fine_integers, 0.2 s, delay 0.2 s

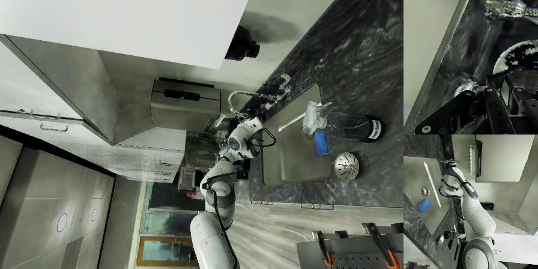R 886 232 61, 81 13 -57, 52 29 81, 15. Camera 130 -600 555, 54 83 -14, 2 -18 -98
88583,23164,6114,13139,18989,8359,1521

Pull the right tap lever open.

88393,22898,6524,13263,18840,8510,5422
